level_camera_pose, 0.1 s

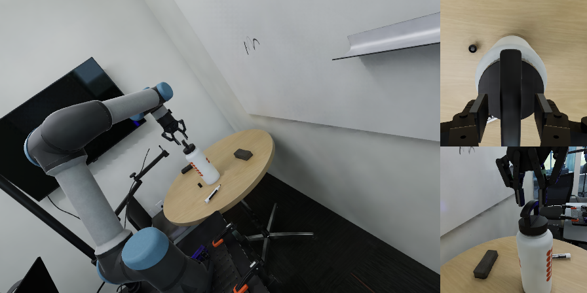R -427 285 1084, 0 100 0, 95 0 31, 37. Camera 578, -24 36 90, 83 55 0
R393571521500600500595500531037

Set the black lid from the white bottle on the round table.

R393576521500600500595500531000
